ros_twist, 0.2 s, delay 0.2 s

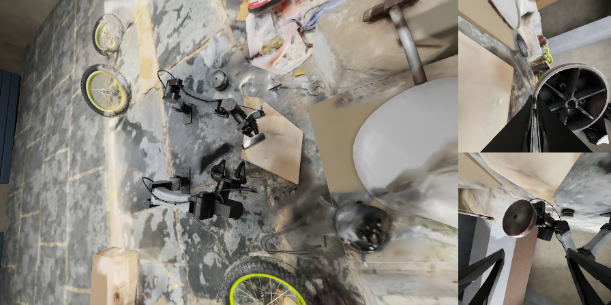R 461 -144 246, 19 91 -38, -97 11 -23, 97. L 538 -22 146, 59 -80 -10, -19 -26 95, 7. Camera 734 -173 842, -44 11 -89, 90 1 -44

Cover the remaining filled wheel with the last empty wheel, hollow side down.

right_twist: {linear: {x: 0.000, y: 0.000, z: 0.000}, angular: {x: 0.00, y: 0.00, z: 0.00}}
right_gripper: {position: 0.098}
left_twist: {linear: {x: -0.038, y: -0.070, z: -0.026}, angular: {x: -0.25, y: -0.23, z: -0.48}}
left_gripper: {position: 0.000}
